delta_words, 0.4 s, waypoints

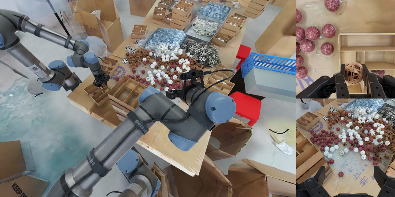R 143 521 361, -14 71 69, 98 0 20, 87. L -366 877 646, 0 100 0, -69 -1 -72, 32. Camera 987, 0 86 51, 100 0 0

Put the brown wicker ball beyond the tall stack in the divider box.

R right 0 open 1 L left 1 down 12 near 1 tipaway 0 close 32
